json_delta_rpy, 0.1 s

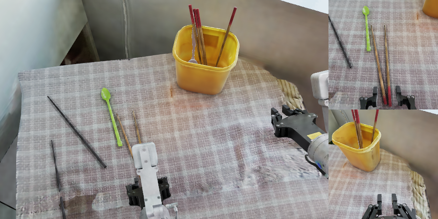R 437 -239 159, 81 15 -57, 15 -99 -4, 19. L 360 61 48, 69 6 -72, 8 -100 -1, 36. Camera 140 52 853, 44 -6 -90, -14 -99 0

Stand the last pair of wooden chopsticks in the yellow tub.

{"right": {"grip": 0.28}, "left": {"position": {"x": 0.3, "y": -0.6, "z": -0.2}, "rotation": {"roll": 0.0, "pitch": -0.2, "yaw": -0.2}, "grip": 0.53}}
